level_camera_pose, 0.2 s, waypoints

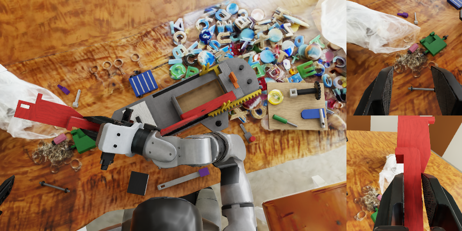R -169 587 118, -93 15 33, 29 -24 93, 17. L -355 641 21, 16 68 72, 97 2 -23, 39. Camera 846, 0 97 23, 100 0 0
R458647279407515533529476593017 L411660255516568572597502477039

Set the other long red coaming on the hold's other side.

R460643281407511534529470591000
